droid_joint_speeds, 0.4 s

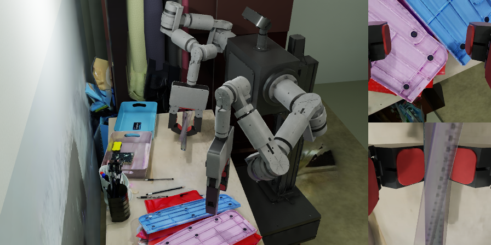R joints 14 93 -1 -106 -84 -90 40, 314 -145 58, 14 -5 -99, -92 38 -14, 2. L joints -157 -60 128 -108 -79 132 -23, 383 431 172, 0 -1 -100, -69 -72 1, 106. Camera 874 1408 1261, -29 -77 -56, -94 35 0

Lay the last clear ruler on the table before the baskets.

[-0.08, 0.03, -0.09, 0.00, -0.10, 0.07, 0.03, 1.00, 0.00, 0.00, 0.00, 0.00, 0.00, 0.00, 0.00, 0.00]
